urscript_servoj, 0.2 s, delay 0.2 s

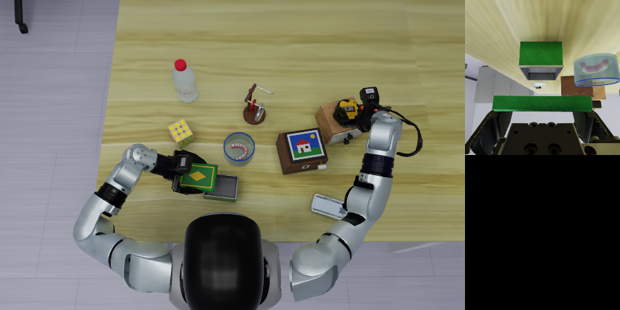R joints -60 -53 14 41 20 64 38, 419 -300 147, 70 11 -71, -17 99 -1, 79. L joints -30 55 -31 -8 -30 18 -73, 236 83 90, -7 -83 -55, 100 -8 0, 71. Camera -32 7 975, 35 0 -94, 4 -100 2
servoj([-1.0553, -0.9290, 0.2495, 0.7085, 0.3462, 1.1127, 0.6674]) # right
rq_move(2) # right
servoj([-0.5173, 0.9669, -0.5409, -0.1462, -0.5232, 0.3211, -1.2660]) # left
rq_move(29) # left

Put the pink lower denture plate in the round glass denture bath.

rq_move(1) # right
servoj([-0.5380, 0.7898, -0.6790, -0.1798, -0.4234, 0.4103, -1.1004]) # left
rq_move(79) # left
